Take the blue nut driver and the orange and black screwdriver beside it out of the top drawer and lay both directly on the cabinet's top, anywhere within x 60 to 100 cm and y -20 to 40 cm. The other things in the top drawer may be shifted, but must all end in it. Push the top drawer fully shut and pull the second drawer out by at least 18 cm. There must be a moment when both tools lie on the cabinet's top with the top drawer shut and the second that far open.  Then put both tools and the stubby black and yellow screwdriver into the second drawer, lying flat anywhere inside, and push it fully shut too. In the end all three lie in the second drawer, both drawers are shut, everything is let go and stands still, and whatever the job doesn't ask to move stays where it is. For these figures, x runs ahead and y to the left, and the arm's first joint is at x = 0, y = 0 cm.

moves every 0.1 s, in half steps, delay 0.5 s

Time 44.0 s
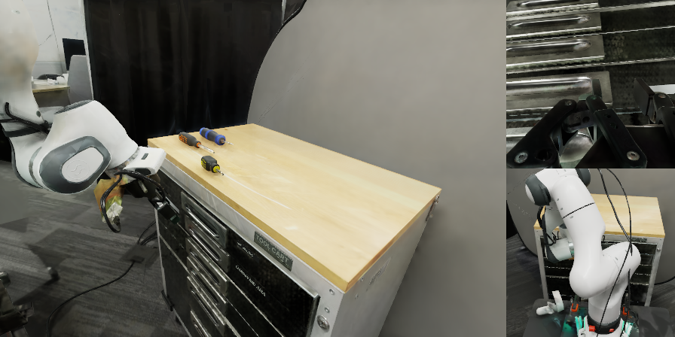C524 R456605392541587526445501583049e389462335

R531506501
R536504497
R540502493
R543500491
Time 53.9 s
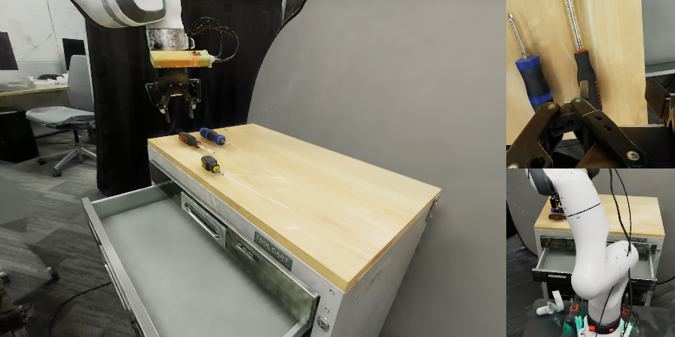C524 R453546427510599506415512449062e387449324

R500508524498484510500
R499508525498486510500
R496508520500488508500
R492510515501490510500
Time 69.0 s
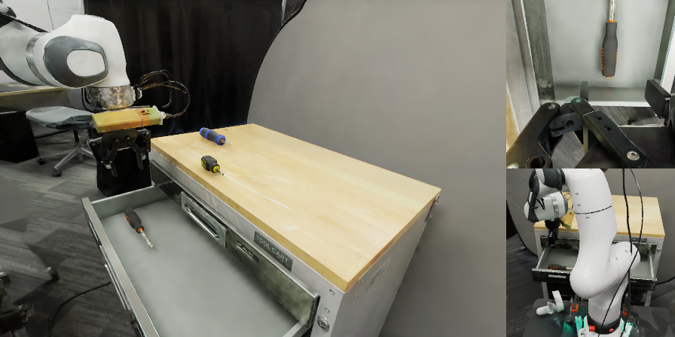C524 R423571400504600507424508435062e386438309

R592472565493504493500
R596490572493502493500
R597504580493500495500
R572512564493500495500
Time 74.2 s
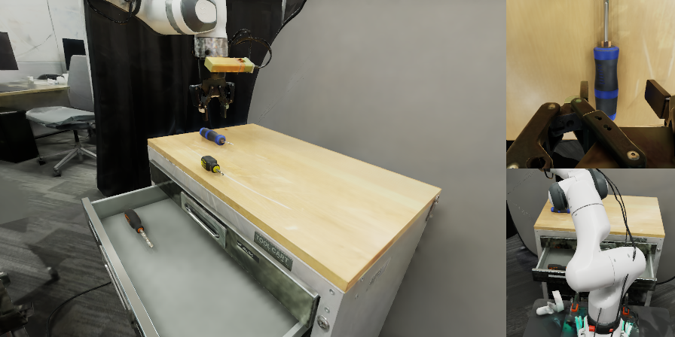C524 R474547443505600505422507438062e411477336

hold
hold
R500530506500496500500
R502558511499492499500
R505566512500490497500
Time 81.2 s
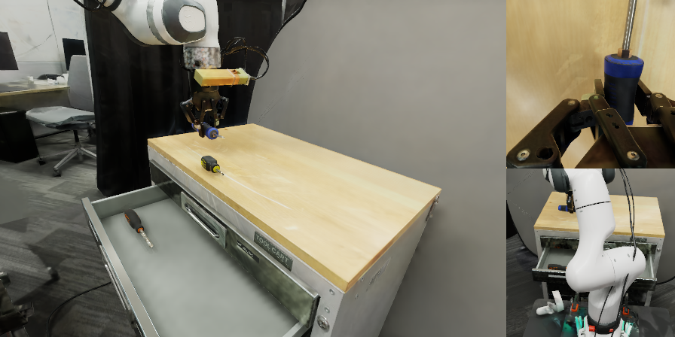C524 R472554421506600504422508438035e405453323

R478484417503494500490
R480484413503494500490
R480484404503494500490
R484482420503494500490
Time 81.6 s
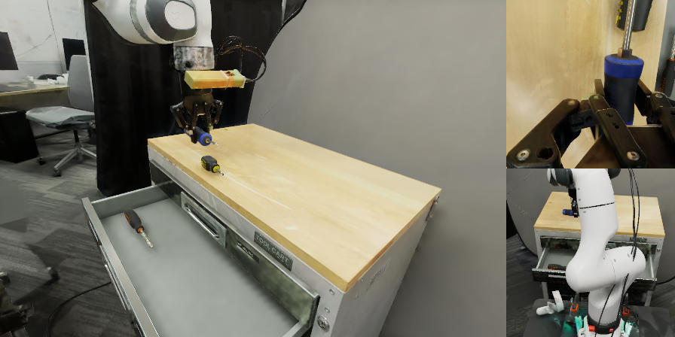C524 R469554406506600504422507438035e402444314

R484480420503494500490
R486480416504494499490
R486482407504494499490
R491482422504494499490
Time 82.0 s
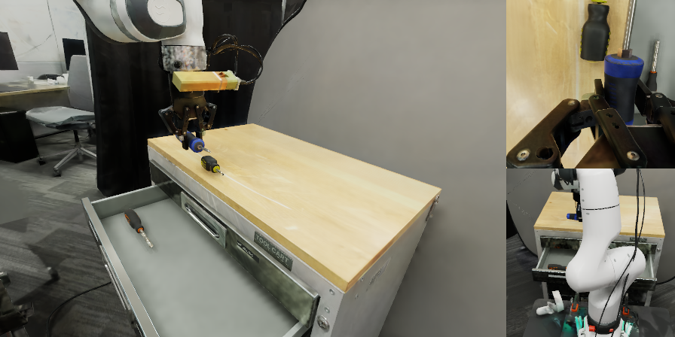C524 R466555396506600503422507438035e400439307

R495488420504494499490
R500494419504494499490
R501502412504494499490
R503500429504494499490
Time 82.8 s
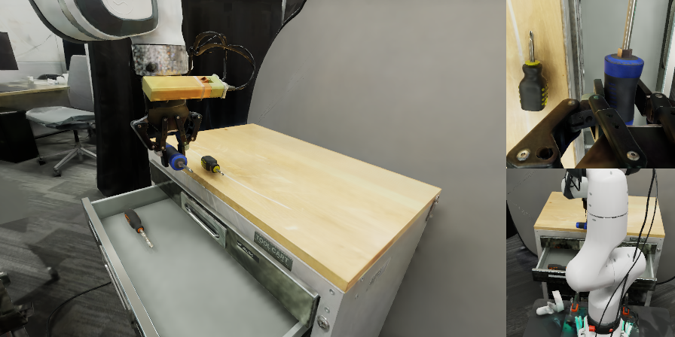C524 R462556369505600503422506437035e395430289

R531532453
R536540459504496499490
R543554458
R540548469
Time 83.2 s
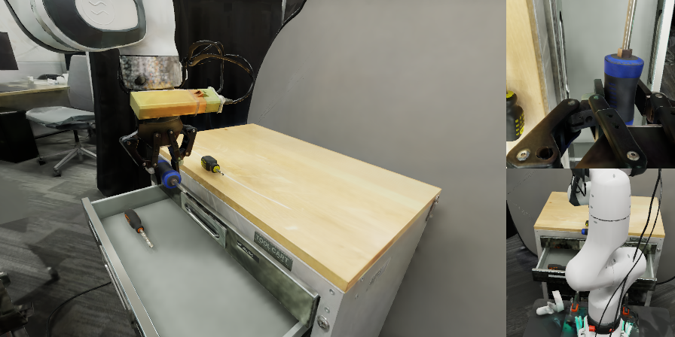C524 R462562359505600503423506437035e395429285

R542554469
R545558470
R550566466
R545554472
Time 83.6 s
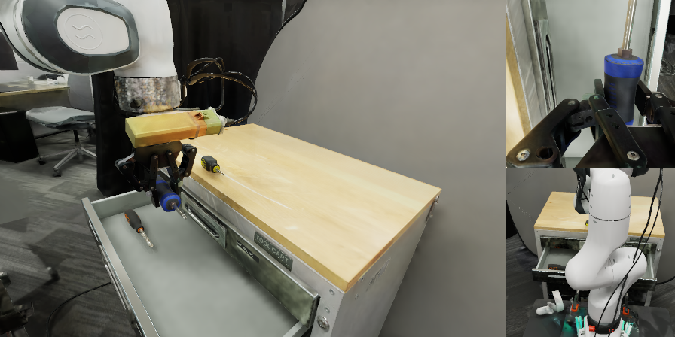C524 R464569350506600504423507436035e396430286

R545560478
R542568484
R542578484
R540566488
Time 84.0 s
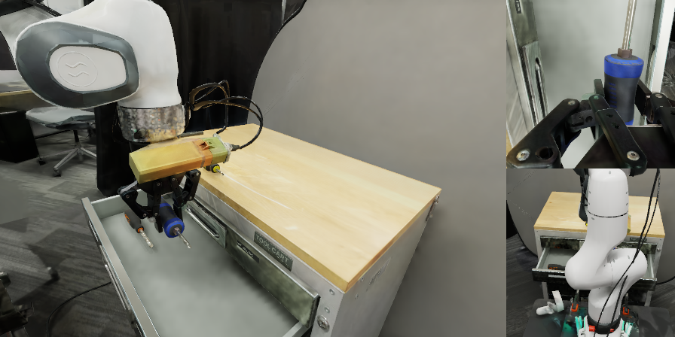C524 R467578344505600504423507436035e400432290

R538572495
R538578506
R536584513
R535576514
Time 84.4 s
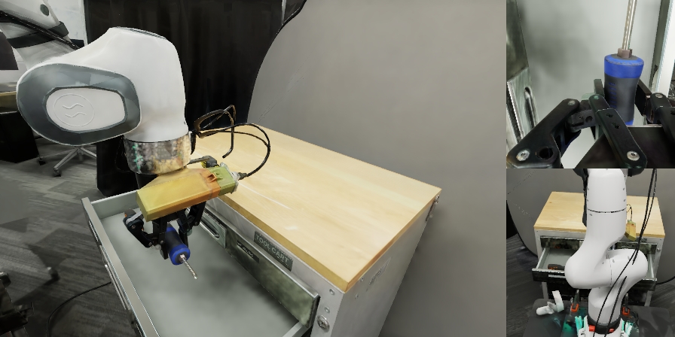C524 R470588338505600504423507437035e406436296

R533572516
R533562519
R532554520
R530546518
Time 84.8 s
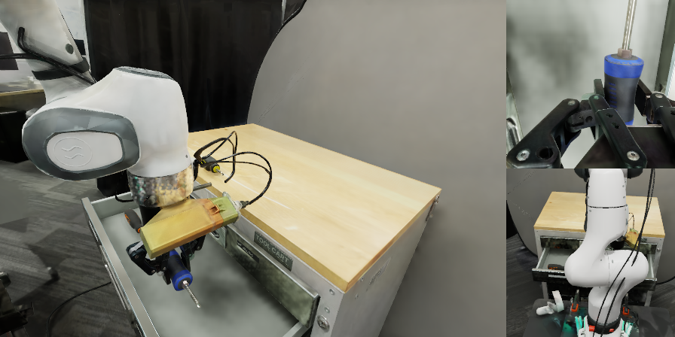C524 R472598335506600504423507436035e413441302

R529540520
R527530518
R526526517
R526522517
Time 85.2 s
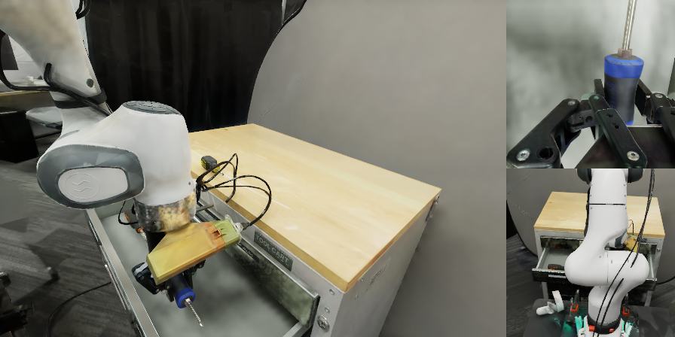C524 R472607335506600503423506436035e419447306

R525524515
R525522515
R523520514
R523520514
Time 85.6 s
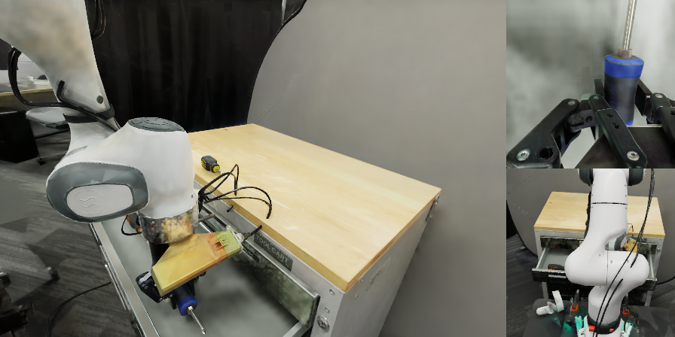C524 R473612335506600503424506436035e423451308

R522514515
R522510515
R522508515504500499516
R522506515504500499516
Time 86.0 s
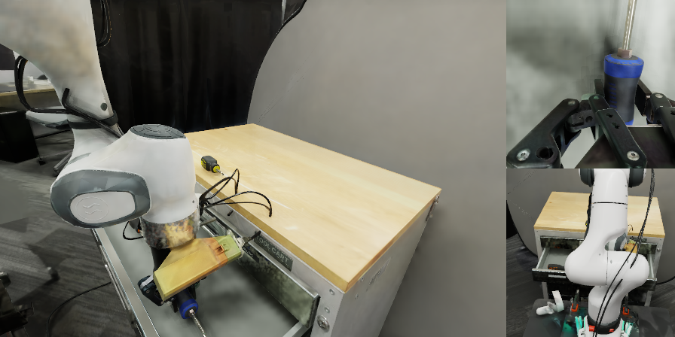C524 R473615336506600503424506436035e424453309

R521506514504500502516
R518506511504500502509
R511506506
R504506502
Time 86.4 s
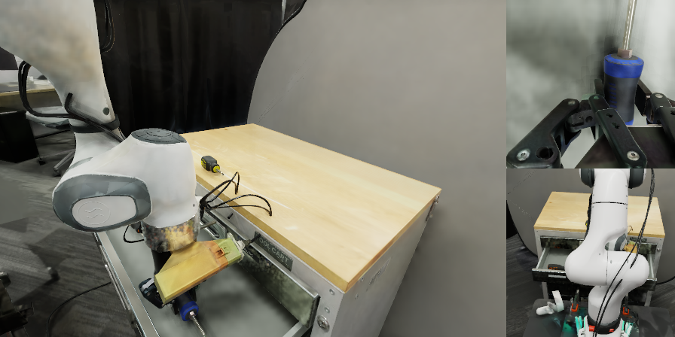C524 R474616336506600503424506436035e425454309

R499504501
R496502501
R494500500
R494498500
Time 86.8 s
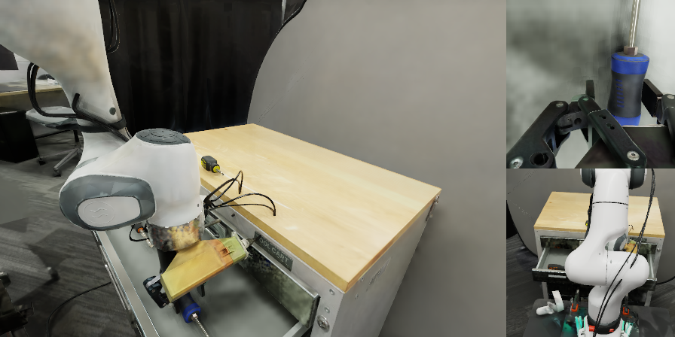C524 R476616337507600505423508436051e426455309

R496496498
R499496499
R499496499
R499496499
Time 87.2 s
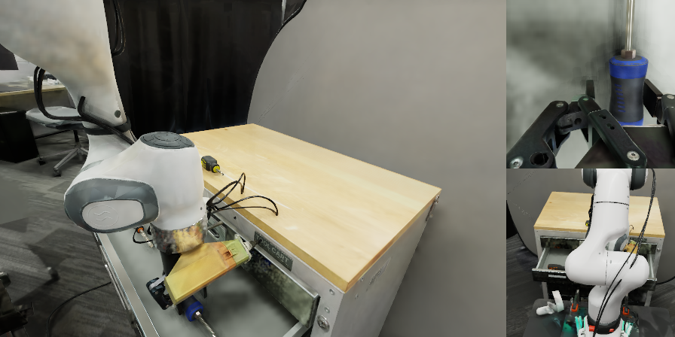C524 R477617338506600506424508436051e427456309

R499496499
R499496499
R499496499
R499496499
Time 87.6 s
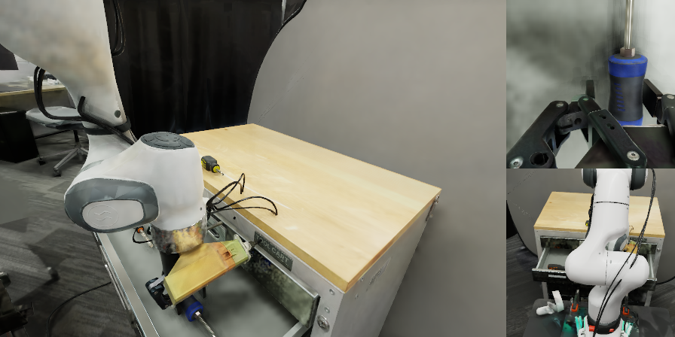C524 R476617338506600505423508436051e427456309

R499496499
R499496499
R499496499
R499496499
hold
hold
R499500496
R499500496
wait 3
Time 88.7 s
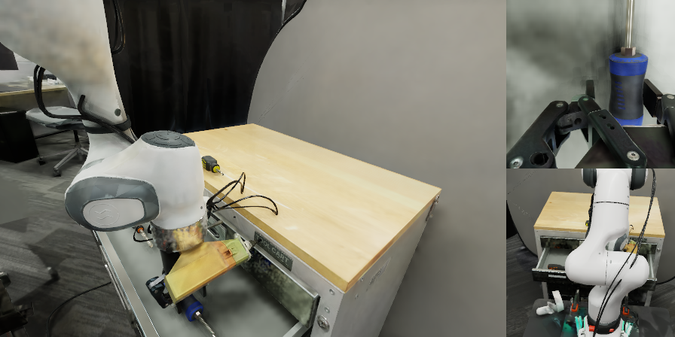C524 R476617338505600506423508436051e427455309

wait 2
R499466499
R496432498
R493388498
R489354499
R480336508
R474332513499502501500
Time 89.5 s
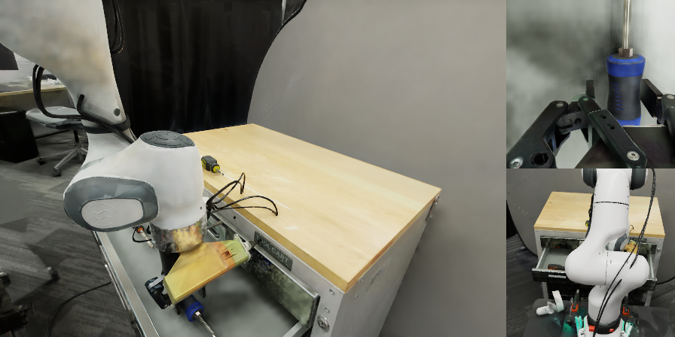C524 R476616337505600505423508436051e425453308

R469336523499506501511
R467340530497508503511
R469346537496508501508
R473348541497508500500
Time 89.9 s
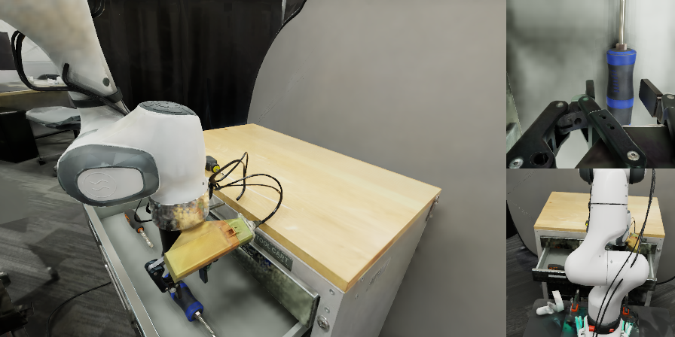C524 R477600338505600505424508436051e417444302

R483356556497510500500
R495364572496510498500
R509394584496510498500
R520426593494508497500
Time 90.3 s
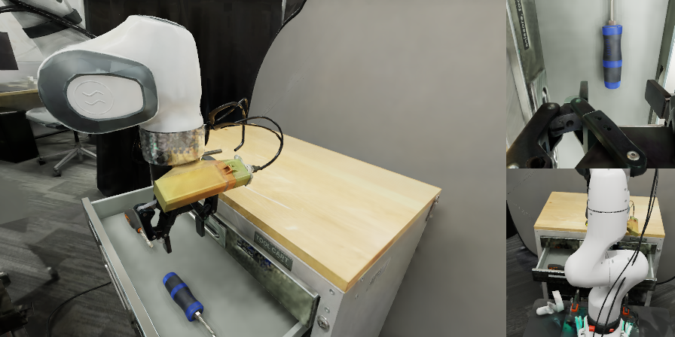C524 R473576342503600505423505437062e403433290

R525452596493508498500
R528478575493506498500
R536494581493508498500
R540504591493508498500
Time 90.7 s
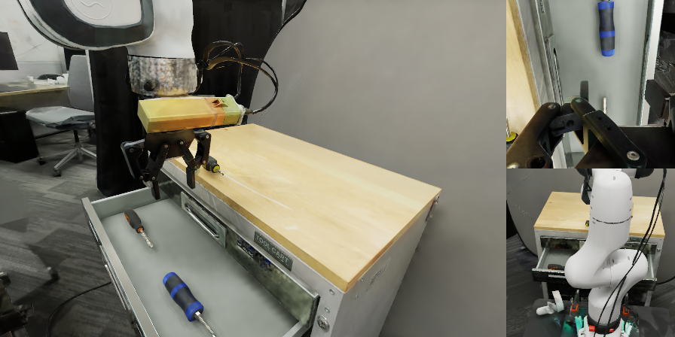C524 R468555351501600505420504440062e395428281

R542506605493508498500
R535508592496506498500
R534510596497506500500
R532510595497508500500
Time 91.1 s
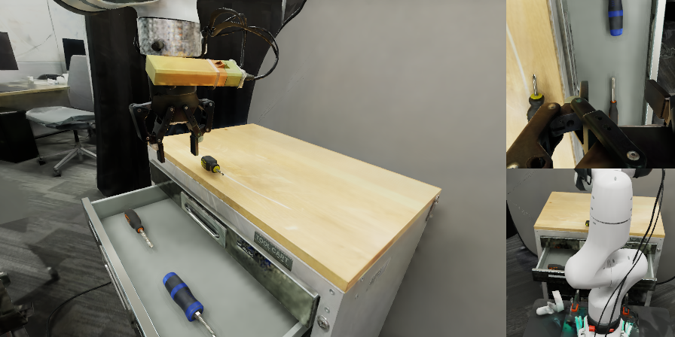C524 R469547361501600504419503441062e395429283

R532510595496508501500
R531510591496508501500
R526514576497506500500
R524514568499506501500
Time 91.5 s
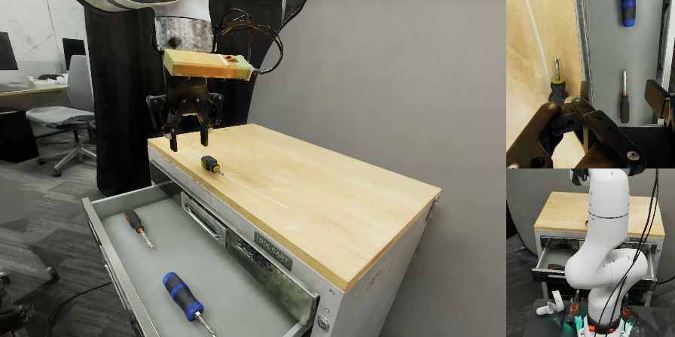C524 R472546372501600502418502442062e398431290

R521516559499506501500
R519514553499506501500
R518514549
R516514547
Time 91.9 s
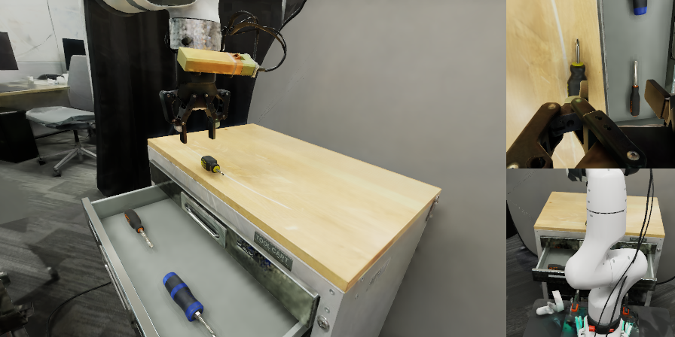C524 R474545381501600501417501444062e401434297

R515516546
R513516545
R514516542
R511518536
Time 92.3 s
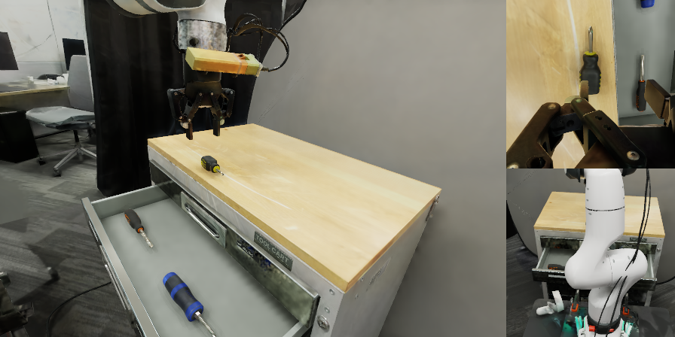C524 R476544386500600501417501444062e403437301

R511518530
R510518526
R509518524
R507516523
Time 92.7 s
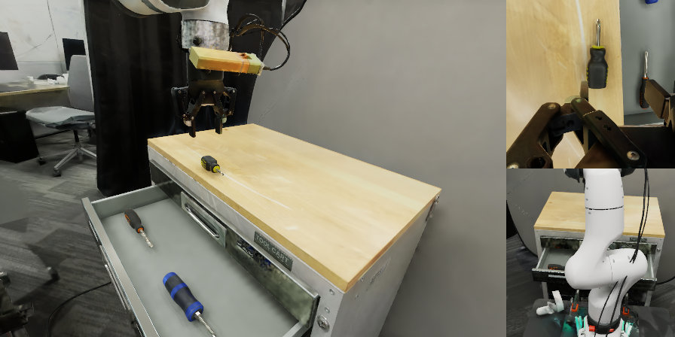C524 R477544389500600501417501445062e404438303

R507516523
R508516520
R506512516
R505506509
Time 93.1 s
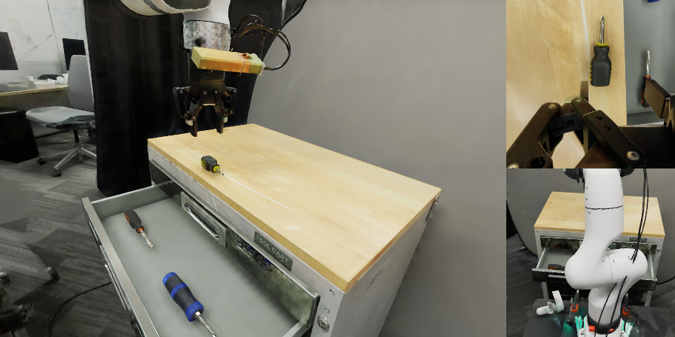C524 R477544390500600501417501445062e404439304

hold
hold
R499496496
R497496494
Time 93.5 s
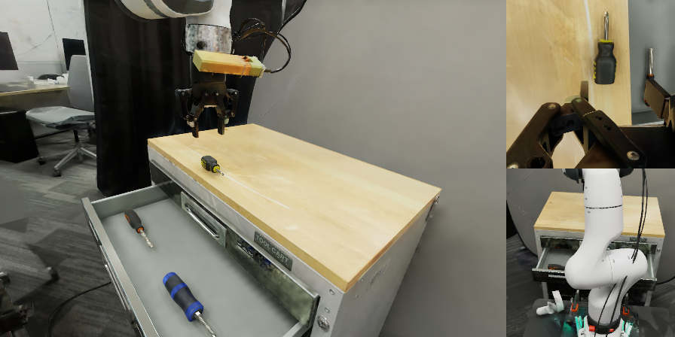C524 R478546392500600500416500446062e405440306

R497498494
R497498494
R497498494
R497498494
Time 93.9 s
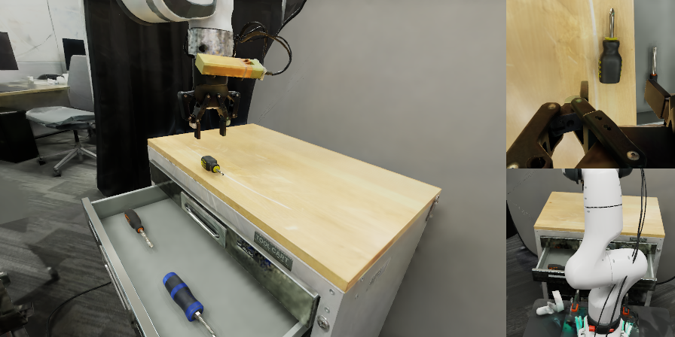C524 R478547393500600500416501446062e406441307

R497498494
R496498496
R496498496
R496498496
R496500496
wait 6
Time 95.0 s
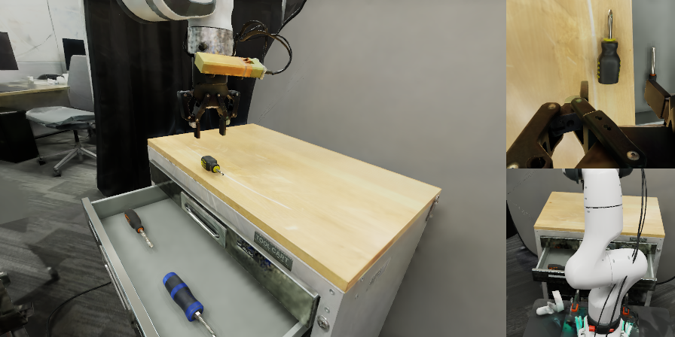C524 R478546393500600500416500446062e406441306

R503530500
R503560500
R503568500
R507584505
R510594508
R511576509
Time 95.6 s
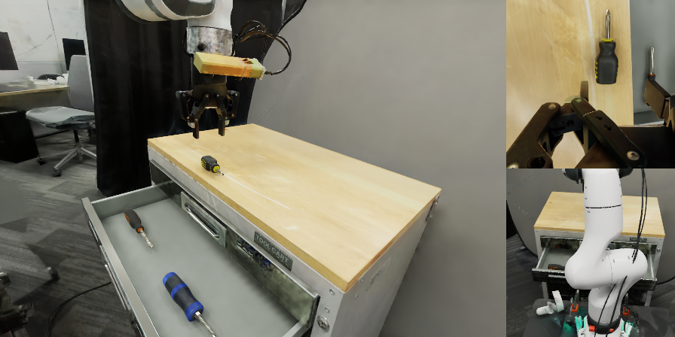C524 R477546392500600500416500446062e406440306

R512562510
R511548512
R511534512
R511528512
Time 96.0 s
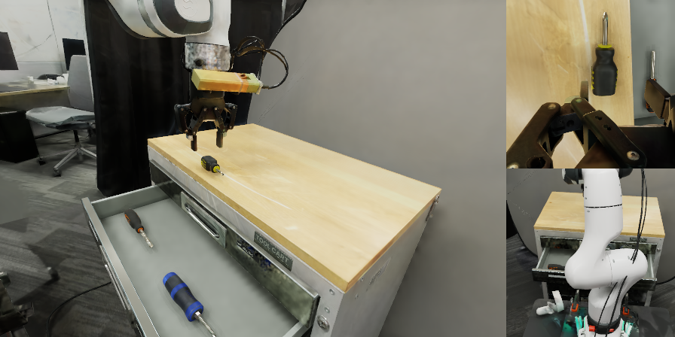C524 R476556391500600500415500447062e407442308

R511520512
R511516512
R511512512501500499460
R509512510501500499460
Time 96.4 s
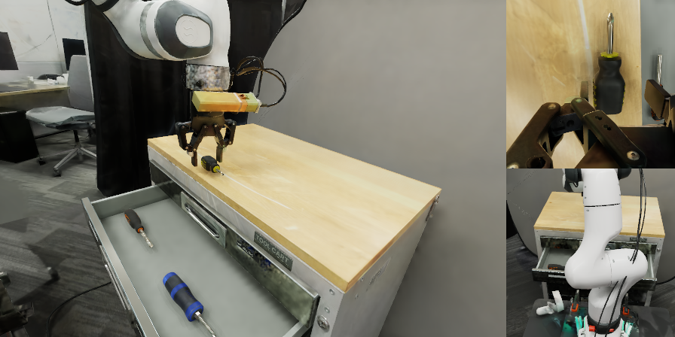C524 R477564391500600499415499447062e408444310

R509510510501498499460
R508508509501498499460
R507504507500498500461
R505500506500498500468
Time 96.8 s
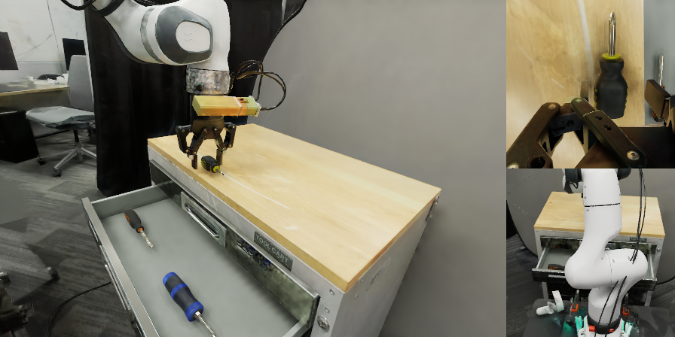C524 R477565391500600500415500447058e409445311

R503500503500498500468
R501500501500500500468
hold
hold
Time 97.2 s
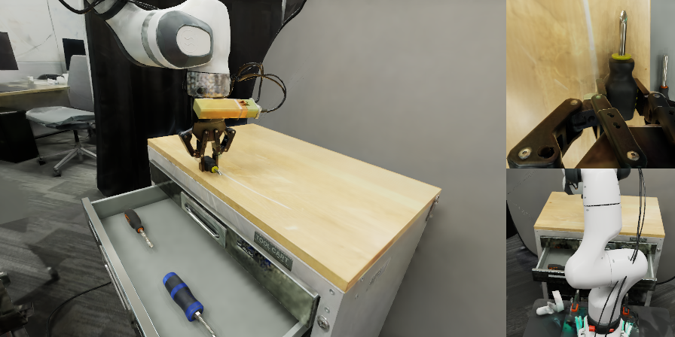C524 R477566392501600500415501447032e409445312

hold
hold
R497470497
R495440494
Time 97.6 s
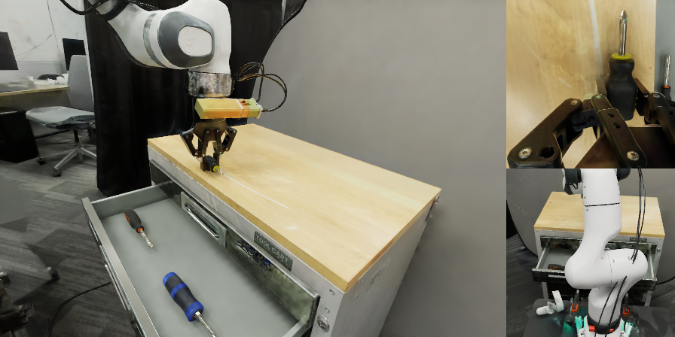C524 R478566392501600501416501447032e409446312

R493418493
R489402488
R488420484
R489444483
R491470481
R492484480
R492488480
R494488481
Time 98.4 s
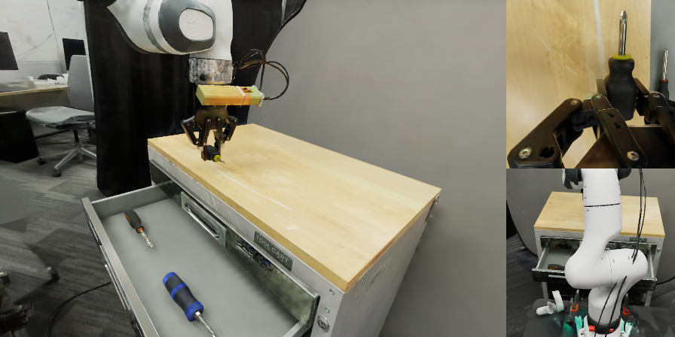C524 R478558394501600502416501446032e408444310

R494488484
R495488486
R496492490
R496496493
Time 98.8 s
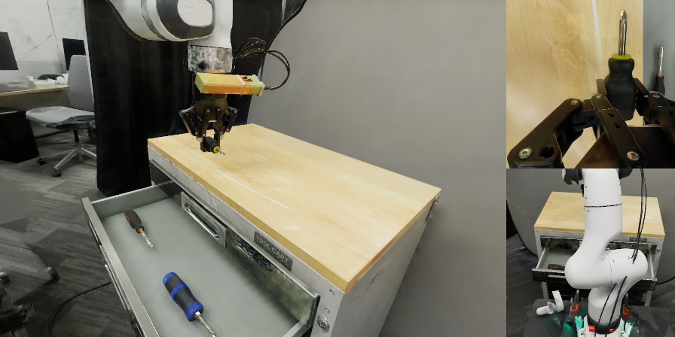C524 R478554394500600502416501446032e407442308

R497500494
hold
hold
R501502504
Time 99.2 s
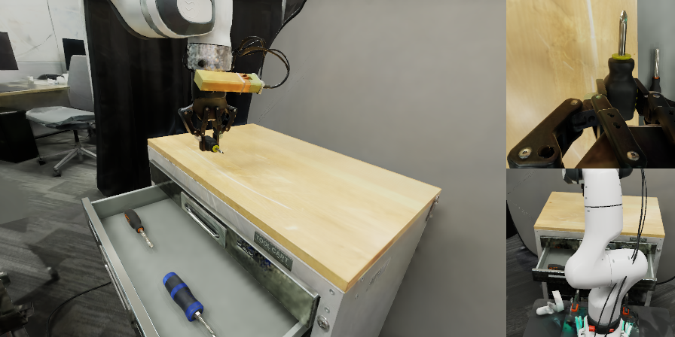C524 R477553392500600501416500446032e407442307

R501500504
R501500504
R503500506
R503500506
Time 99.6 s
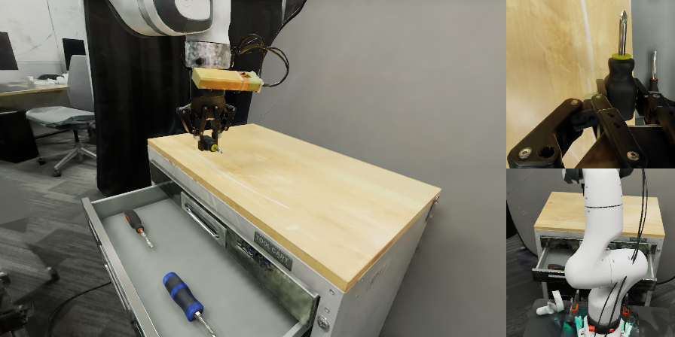C524 R477553391500600500415500447032e406441307

R503500506
R504500504
R504500504
R504500504
R504500504
R504500504
R503502503
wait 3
R489502488500510500490
R476502473500522500490
R458502454500536500490
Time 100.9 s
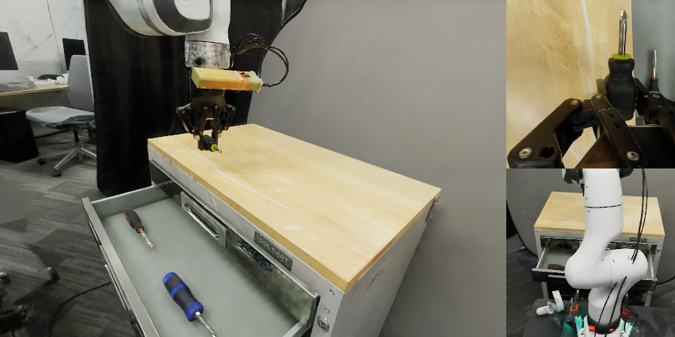C524 R477552391501600501415501447032e406441306

R443498438503544500490
R434494428503548500490
R430492423503550500490
R433500423503552500490
R436506426503552500490
R444518432504554499490
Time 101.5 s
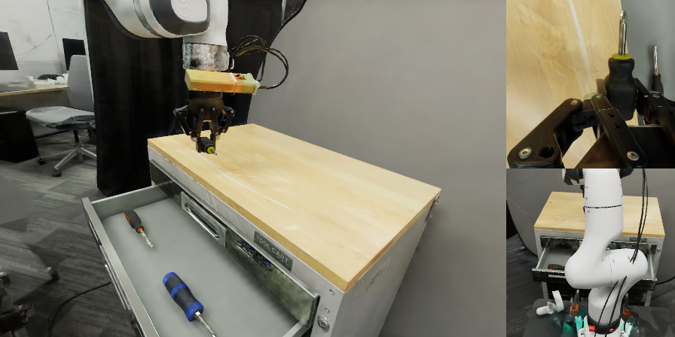C524 R474554389501600500408501460032e405439304

R448526437504554499490
R455534444503554500490
R459542448503552500490
R467550457501552499490
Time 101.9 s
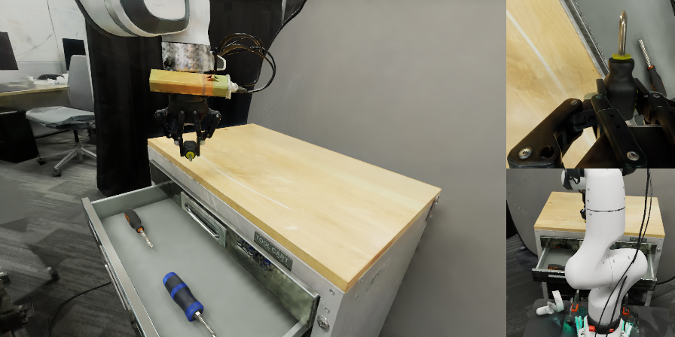C524 R466554381501600501401501486032e400435298

R471556462501552499490
R479564468503554500490
R484572474503554500490
R490582477503554500490
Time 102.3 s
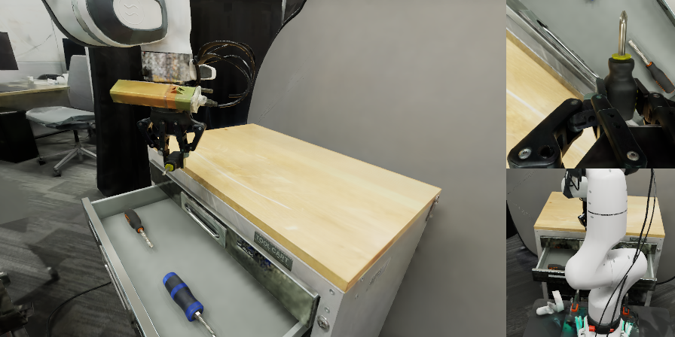C524 R461560374502600502401501513032e398432294

R491588481503554500490
R489590485503556500490
R491590487503556503490
R493594490503550503490
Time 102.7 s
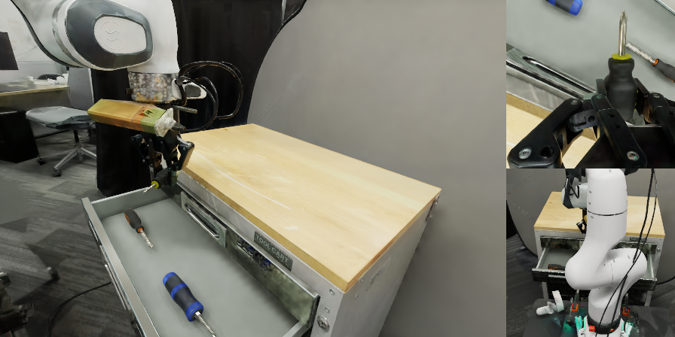C524 R457569370503600503408502539032e398433295

R496596490503544503490
R499576493501532501490
R499578496501520501490
R500582500501512501490
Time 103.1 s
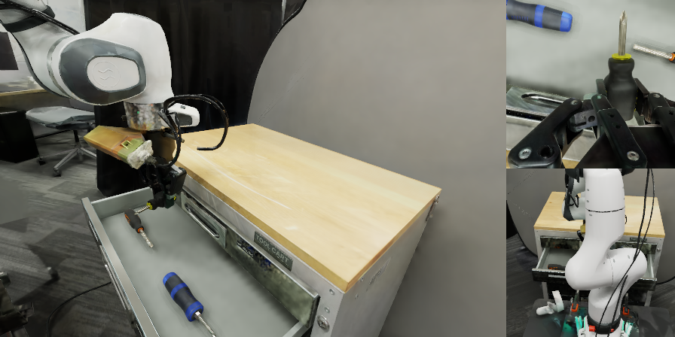C524 R456581368505600503422502562032e401436301

R501586504501508501490
R506574503500506503490
R510568502
R511558503
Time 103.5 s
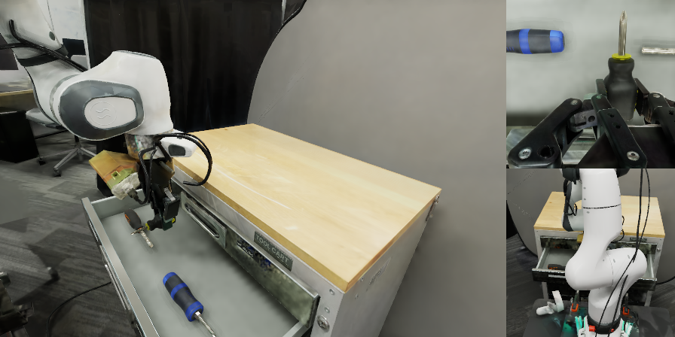C524 R456594367505600503433502574032e404442309

R511552503
R510546502
R508540500
R507528499
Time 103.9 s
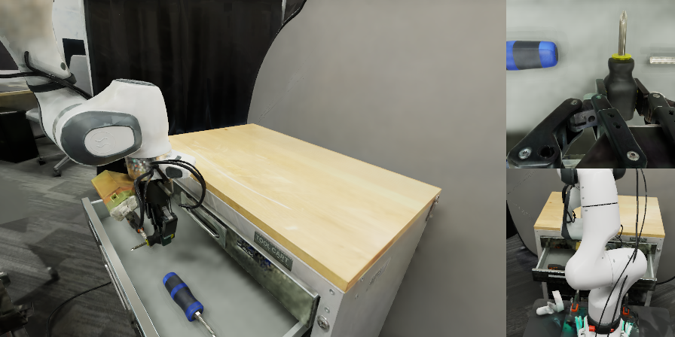C524 R455605367505600502435502576032e408448316

R507524499
R506522497
R506522497
R504522496
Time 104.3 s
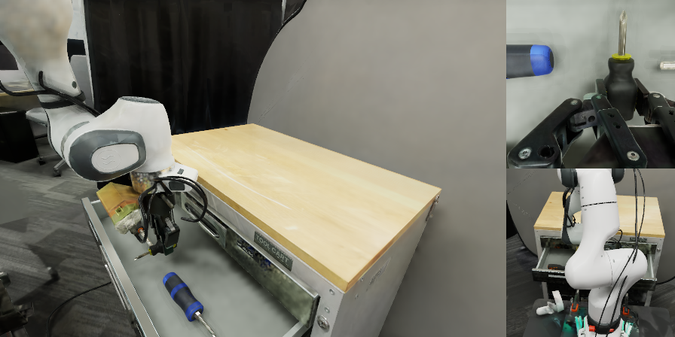C524 R456611368505600502435502576032e411452319

R504520496
R504518496
R506514497
R506510495
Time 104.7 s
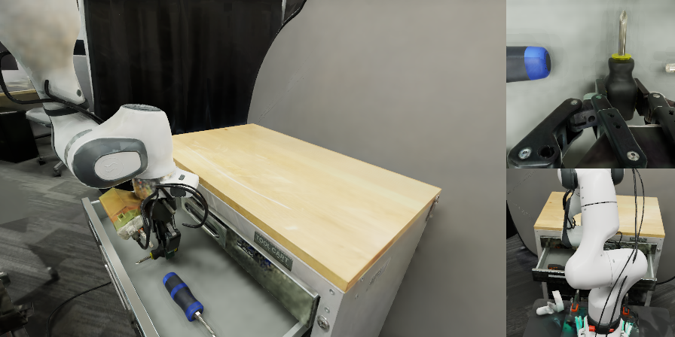C524 R456614368505600502436502577032e412455321

R506508495501500501516
R506506495501500501516
R503506494500500503516
R503506494500500503509
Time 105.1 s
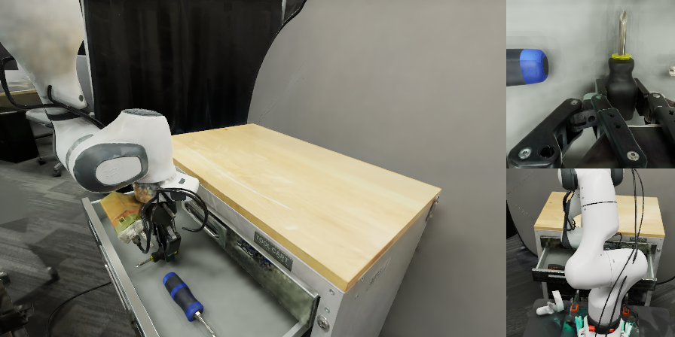C524 R456616368505600502436502577032e413456322

R503506494
R502504496
R500502497
hold
